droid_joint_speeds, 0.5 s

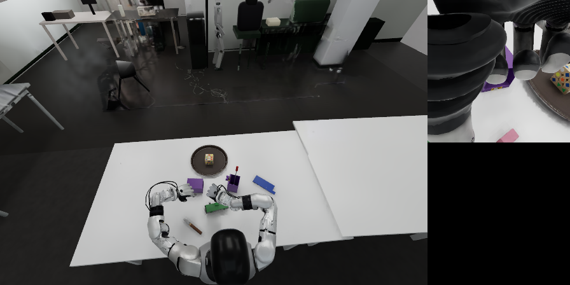R joints -89 -36 93 -16 -11 36 36, 306 27 128, 9 -24 -97, -63 -77 13, 46, tips -9 -72 133, -10 -131 132, 4 -79 86, 19 -84 84, 33 -87 74. L joints -50 58 -32 38 35 -71 -23, 315 172 127, 4 -2 -100, 43 -90 3, 34, tips -13 73 136, -14 120 135, -1 79 85, 14 83 83, 28 83 77. Camera -73 42 1062, 64 -2 -77, -6 -100 -2

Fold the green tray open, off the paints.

[0.14, 0.00, -0.25, 0.21, 0.33, 0.14, 0.24, 0.48, 0.000, 0.000, 0.000, 0.000, 0.000, 0.000, 0.000, 0.000, 0.000, 0.000, 0.000, 0.000, 0.000, 0.000, 0.000, 0.00, 0.00, 0.00, 0.00, 0.00, 0.00, 0.00, 0.59, 0.000, 0.000, 0.000, 0.000, 0.000, 0.000, 0.000, 0.000, 0.000, 0.000, 0.000, 0.000, 0.000, 0.000, 0.000]
